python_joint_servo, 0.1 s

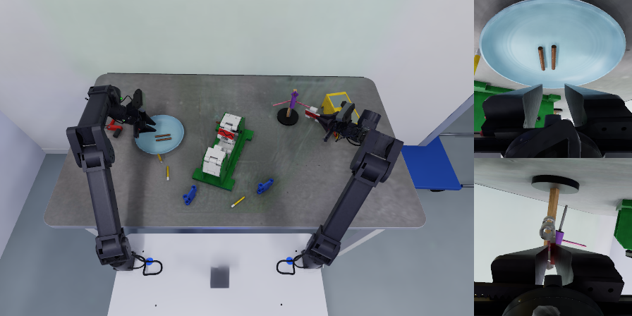R joints -28 130 88 -3 -69 -54, 523 -389 109, 65 73 -22, -76 64 -13, 6. L joints 10 142 127 -73 44 90, 498 274 77, 12 -67 -74, 98 18 0, 27. Camera -166 -34 928, 52 -2 -85, -1 -100 2
right.servo_j([-0.491, 2.263, 1.532, -0.052, -1.205, -0.942])
right.gripper.move(0.006)
left.servo_j([0.174, 2.471, 2.210, -1.280, 0.759, 1.579])
left.gripper.move(0.027)

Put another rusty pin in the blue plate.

right.servo_j([-0.476, 2.270, 1.533, -0.012, -1.185, -0.914])
right.gripper.move(0.000)
left.gripper.move(0.028)
